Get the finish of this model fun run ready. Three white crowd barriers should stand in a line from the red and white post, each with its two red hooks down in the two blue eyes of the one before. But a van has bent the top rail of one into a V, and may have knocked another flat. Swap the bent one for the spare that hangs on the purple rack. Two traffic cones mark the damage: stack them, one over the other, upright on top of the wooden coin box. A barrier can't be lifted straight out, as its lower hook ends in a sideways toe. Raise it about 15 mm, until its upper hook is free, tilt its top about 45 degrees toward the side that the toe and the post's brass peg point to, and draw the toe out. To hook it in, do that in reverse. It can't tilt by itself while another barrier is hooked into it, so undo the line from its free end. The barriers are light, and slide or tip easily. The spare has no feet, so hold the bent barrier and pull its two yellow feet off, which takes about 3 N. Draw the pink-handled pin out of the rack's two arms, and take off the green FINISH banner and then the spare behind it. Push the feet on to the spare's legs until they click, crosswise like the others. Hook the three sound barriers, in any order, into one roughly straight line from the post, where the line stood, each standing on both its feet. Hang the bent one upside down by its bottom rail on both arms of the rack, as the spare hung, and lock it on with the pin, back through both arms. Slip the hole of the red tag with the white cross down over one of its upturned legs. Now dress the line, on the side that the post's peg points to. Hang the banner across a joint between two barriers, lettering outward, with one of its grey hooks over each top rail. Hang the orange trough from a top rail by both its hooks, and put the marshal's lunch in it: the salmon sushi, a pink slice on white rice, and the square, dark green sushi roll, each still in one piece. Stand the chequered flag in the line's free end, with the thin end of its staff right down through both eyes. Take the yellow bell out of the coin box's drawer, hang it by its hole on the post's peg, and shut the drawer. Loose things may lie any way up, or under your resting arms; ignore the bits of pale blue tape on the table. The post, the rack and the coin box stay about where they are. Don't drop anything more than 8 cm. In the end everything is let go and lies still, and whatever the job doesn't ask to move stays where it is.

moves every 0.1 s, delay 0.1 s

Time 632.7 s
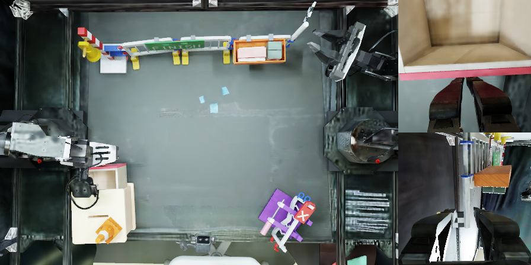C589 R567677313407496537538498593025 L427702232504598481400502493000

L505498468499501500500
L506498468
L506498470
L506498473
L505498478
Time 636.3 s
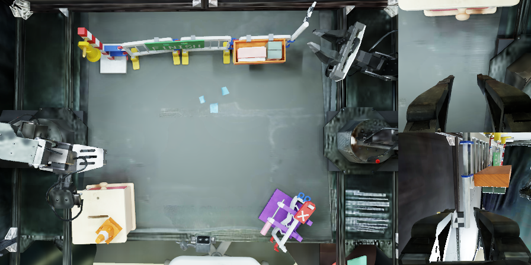C589 R567677313407496537538498593025 L427681232502598482400501493029

hold
hold
hold
hold
hold
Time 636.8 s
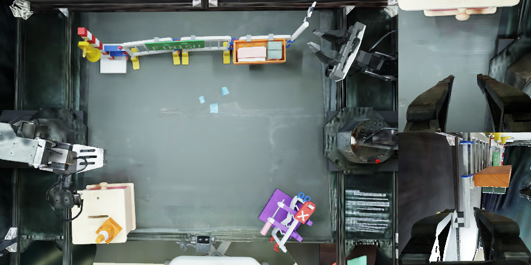C589 R567677313407496537538498593025 L427681232502598482400501493029

done
